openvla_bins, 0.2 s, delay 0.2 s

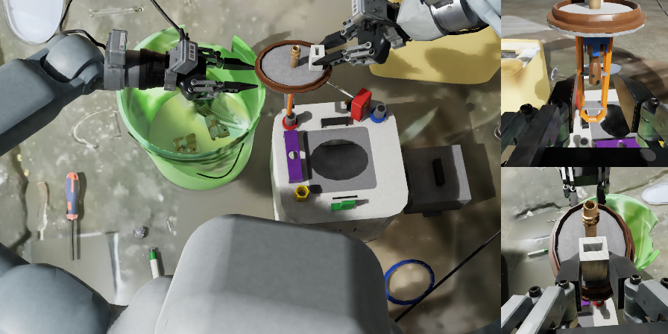R 108 -178 1004, -77 21 60, -1 -94 33, 22. L 1 -154 1074, 98 4 18, 2 95 -32, 32. Camera 1450, 0 -32 -95

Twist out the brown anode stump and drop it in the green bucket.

128 128 128 128 128 128 0 133 128 129 128 128 128 81
